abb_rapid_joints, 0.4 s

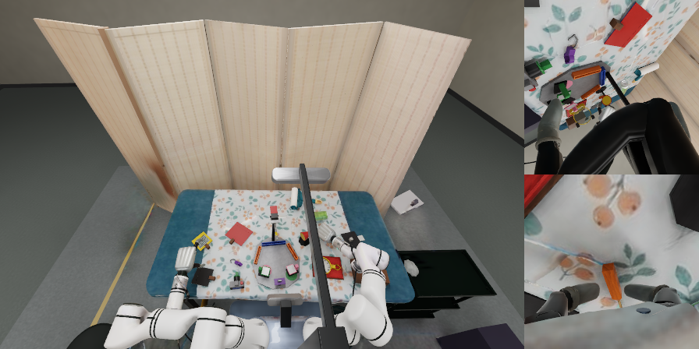R joints 57 -90 -26 -53 -66 57 -25, 502 -304 36, 24 -27 -93, 70 72 -2, 28, tips 1 95 116, -11 122 143, -15 84 77, -31 79 71, -50 84 67. L joints -5 -65 -4 -99 86 86 7, 342 371 208, 46 -70 -55, 84 15 52, 102, tips 35 67 144, 43 157 141, 39 79 81, 55 75 68, 71 79 61. Camera -112 74 1216, 70 -1 -72, -2 -100 -1
T_ROB_R: MoveAbsJ [57.0,-89.6,-26.0,-53.2,-65.6,56.8,-24.7], vmax, fine, tool0;
T_ROB_R: g_MoveTo 27.6;
T_ROB_R: Set_thumb [1.5,94.9,115.5];
T_ROB_R: Set_index [-10.9,122.4,143.4];
T_ROB_R: Set_middle [-14.6,83.6,77.5];
T_ROB_R: Set_ring [-31.3,78.8,71.1];
T_ROB_R: Set_little [-49.9,83.9,66.8];
T_ROB_L: MoveAbsJ [-5.1,-65.5,-3.7,-98.6,85.8,86.2,7.3], vmax, fine, tool0;
T_ROB_L: g_MoveTo 102.0;
T_ROB_L: Set_thumb [34.6,67.0,143.7];
T_ROB_L: Set_index [42.8,157.3,140.5];
T_ROB_L: Set_middle [38.7,79.4,80.5];
T_ROB_L: Set_ring [54.7,74.7,68.1];
T_ROB_L: Set_little [70.6,78.8,61.4];

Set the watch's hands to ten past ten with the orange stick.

T_ROB_R: MoveAbsJ [55.2,-93.6,-26.7,-45.6,-67.2,55.7,-20.9], vmax, fine, tool0;
T_ROB_R: g_MoveTo 33.5;
T_ROB_R: Set_thumb [1.6,95.3,114.8];
T_ROB_R: Set_index [-10.9,122.2,143.4];
